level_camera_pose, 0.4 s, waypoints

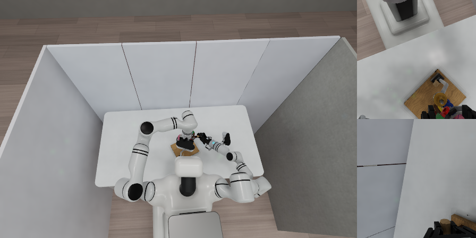R 162 1247 544, -53 55 64, 26 83 -50, 16. L 58 1117 426, 1 100 -1, -95 1 30, 50. Camera 1356, 1 88 48, 100 -1 0
R540812386447555564526583450016 L514779357501600499405501530050

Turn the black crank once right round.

R542818382448556564526582450008
